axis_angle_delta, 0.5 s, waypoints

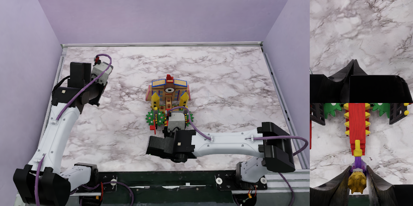R 140 -27 99, 68 -1 -74, 1 -100 2, 23. L 297 271 202, 64 -14 -75, -42 -88 -20, 0. Camera -166 52 944, 50 -1 -87, -1 -100 0

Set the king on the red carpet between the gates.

right position: 1.9 0.2 0.6; rotation: 0.28 -0.94 0.20 1.2; gripper: 0.0
left position: 0.0 0.0 0.0
